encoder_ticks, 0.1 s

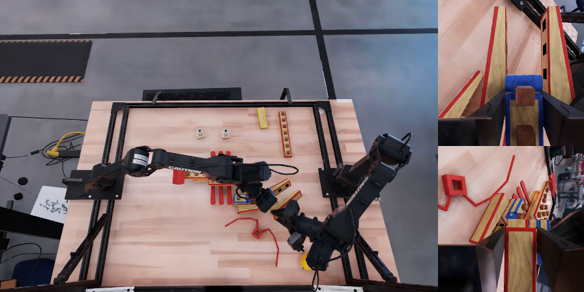R joints 55 91 53 -40 57 -4, -149 -179 133, 40 74 -53, 39 39 83, 31. L joints -5 136 121 -33 8 -44, -84 -154 128, -20 -65 -73, -76 -37 53, 31. Camera -301 15 1024, 42 0 -91, -1 -100 0
2672,3087,2651,1588,2701,2007,31,1989,3598,3429,1675,2143,1551,31

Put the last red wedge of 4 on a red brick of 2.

2667,3083,2638,1610,2705,1989,0,1990,3598,3429,1675,2143,1551,0
